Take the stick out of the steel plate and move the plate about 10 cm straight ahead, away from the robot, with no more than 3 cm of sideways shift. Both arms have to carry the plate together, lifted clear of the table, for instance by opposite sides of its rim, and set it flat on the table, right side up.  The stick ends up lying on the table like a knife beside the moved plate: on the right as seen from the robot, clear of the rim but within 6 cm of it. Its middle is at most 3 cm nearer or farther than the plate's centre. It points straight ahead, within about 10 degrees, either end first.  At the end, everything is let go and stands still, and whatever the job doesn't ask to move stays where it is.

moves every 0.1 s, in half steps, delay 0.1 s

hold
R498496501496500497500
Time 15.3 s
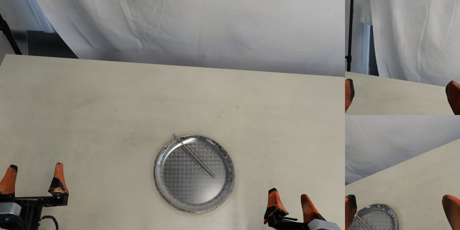C560 R576677298501518598590543491100 L424660309500491600600491499100

R497490504493498494500
R496482506488498492500
R496474511484496490500
R493470514480494485500
R488468521477492484500
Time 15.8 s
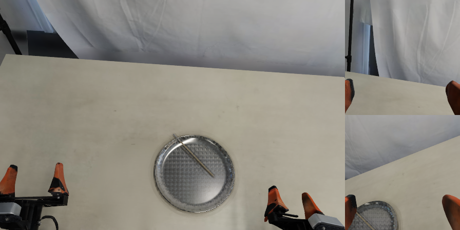C560 R576674299500526597591539489100 L424660309500491600600491499100

R486468526473490480500
R480466533471488476500
R475468540468484475500
R467472548467482471500
R459478554465478472500
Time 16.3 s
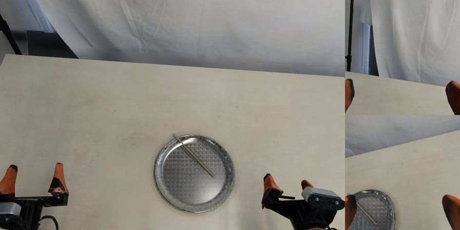C560 R571668306497546589597523491100 L424660309500491600600491499100

R451486560461474472500
R442494565461472472500
R432504567459468473500
R425514570461466472500
R418524569461464472500
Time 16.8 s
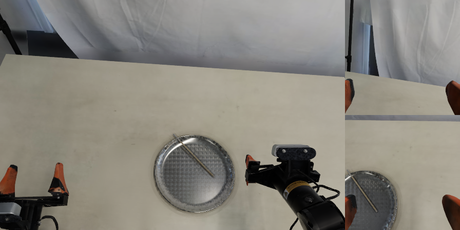C560 R558667322492572569600503509100 L424660309500491600600491499100

R411534566460462475500
R407548561460462475500
R405554556461460478500
R403564547462460480500
R406570539463460482500
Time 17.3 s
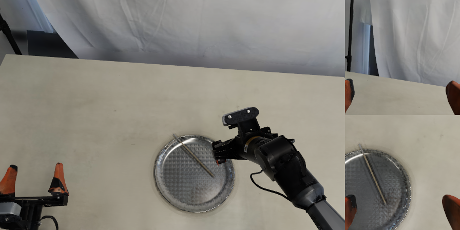C560 R539678335490590543593493536100 L424660309500491600600491499100

R408574530466460483500
R412576523468460484500
R418576514470462488500
R426572508473466489500
R435566502476470491500
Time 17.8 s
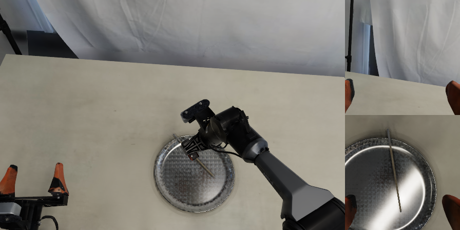C560 R523693340491597522582495557100 L424660309500491600600491499100

R445558499479474492500
R454548497482478495500
R466536494487482495500
R478524495490488498500
R487510495495492498500
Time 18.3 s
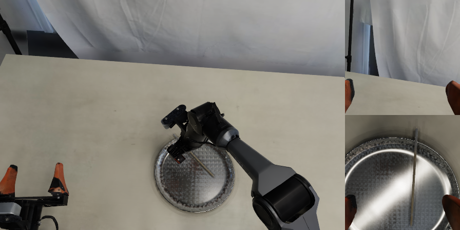C560 R515703340492599509573499568100 L424660309500491600600491499100

R492502497
R494500496
R496500495
R496500495
R496500497
R496500497
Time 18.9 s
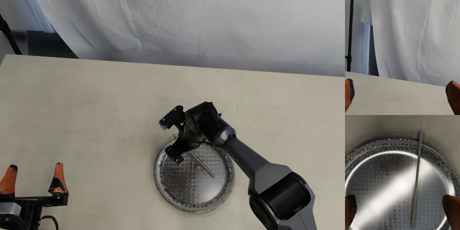C560 R514703340492599509572500569100 L424660309500491600600491499100

hold
hold
hold
hold
R514522507496502497460
R527542511492504493460
